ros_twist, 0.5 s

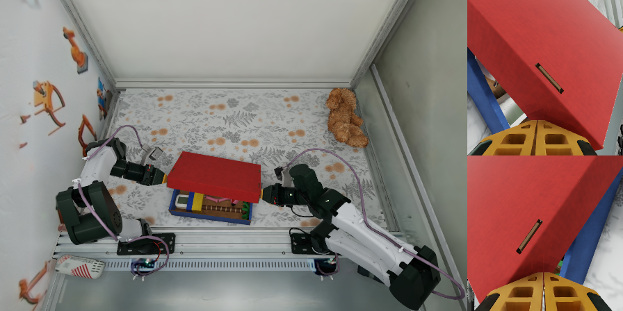R 138 -103 125, 25 76 -60, 12 -64 -76, 0. L 188 232 143, 2 -81 -59, -40 -55 73, 0. Camera -179 -1 946, 50 0 -87, 0 -100 0

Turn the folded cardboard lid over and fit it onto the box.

right_twist: {linear: {x: -0.013, y: 0.003, z: -0.014}, angular: {x: 0.00, y: 0.07, z: 0.01}}
right_gripper: {position: 0.000}
left_twist: {linear: {x: -0.012, y: 0.002, z: -0.015}, angular: {x: 0.01, y: 0.07, z: 0.00}}
left_gripper: {position: 0.000}
